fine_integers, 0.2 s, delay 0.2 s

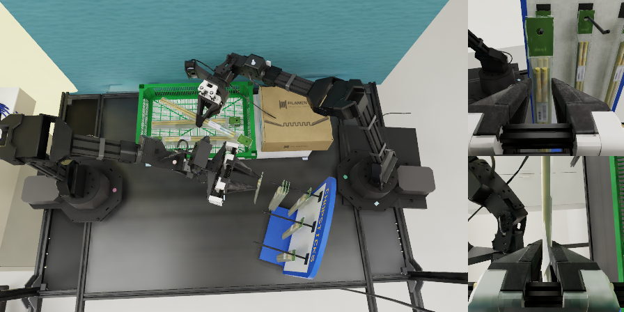R 128 83 233, -84 52 -13, 11 -8 -99, 3. L -61 -57 282, -32 -95 0, -95 32 -1, 21. Camera -251 1 1032, 33 -1 -95, -4 -100 0
12770,8277,23303,-15414,-8522,7583,262,-6058,-5651,28217,9663,-13483,9728,2091

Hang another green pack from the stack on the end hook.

12769,8275,23297,-15415,-8521,7584,0,-6307,-6183,27813,9597,-13565,9711,0
